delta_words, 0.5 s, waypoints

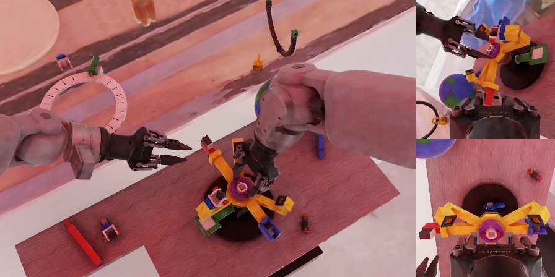R 72 851 327, -22 96 -15, 55 0 -84, 48. L -49 842 397, 87 48 11, -36 78 -51, 29. Camera 882, 0 89 46, 100 0 0

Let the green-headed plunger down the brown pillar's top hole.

R left 1 away 1 tipaway 0 open 15 L right 0 tipaway 0 open 1
